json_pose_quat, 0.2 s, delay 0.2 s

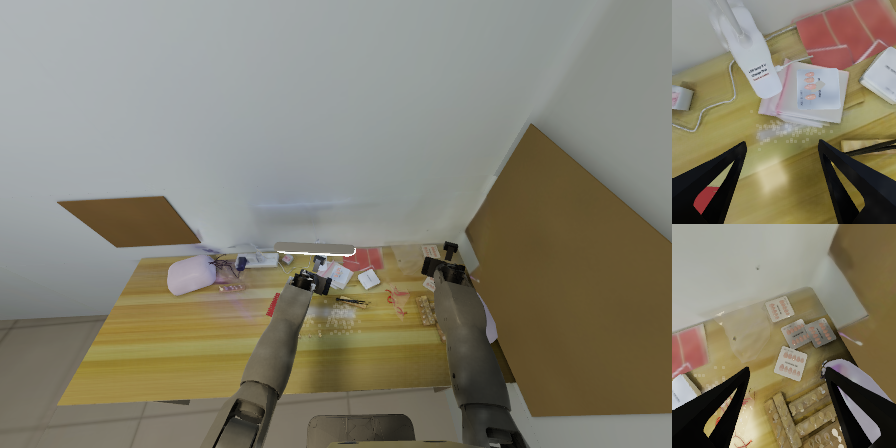R 612 -319 160, 60 -26 -76, -38 -93 2, 89. L 613 161 74, 49 -18 -86, -38 -92 -2, 84. Base. Camera 161 61 978, 64 2 -77, -1 -100 -4
{"right": {"position": [0.612, -0.319, 0.160], "rotation": [0.076, 0.920, -0.178, 0.341], "gripper": 0.089}, "left": {"position": [0.613, 0.161, 0.074], "rotation": [0.042, 0.944, -0.190, 0.266], "gripper": 0.084}, "base": [0.000, 0.000, 0.000]}

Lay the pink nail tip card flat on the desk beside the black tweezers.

{"right": {"position": [0.613, -0.332, 0.128], "rotation": [0.082, 0.920, -0.232, 0.306]}, "left": {"position": [0.580, 0.204, 0.076], "rotation": [0.041, 0.945, -0.191, 0.262], "gripper": 0.090}}
